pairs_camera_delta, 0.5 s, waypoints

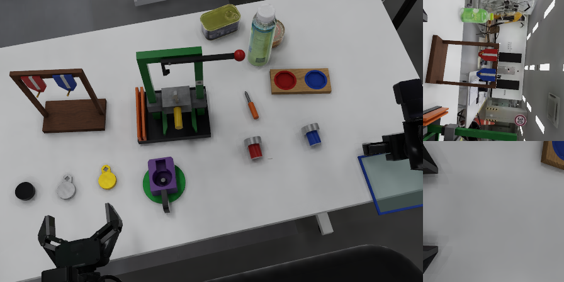R 400 10 969, -8 2 100, 98 -18 8, 83. L -253 118 790, -19 -91 36, 98 -21 0, 107. Camera 900, 0 -39 -92

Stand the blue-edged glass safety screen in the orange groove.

R: position x=+2 y=+4 z=-3 rotation rx=+0.0 ry=+0.2 rz=-0.1 grip=-1
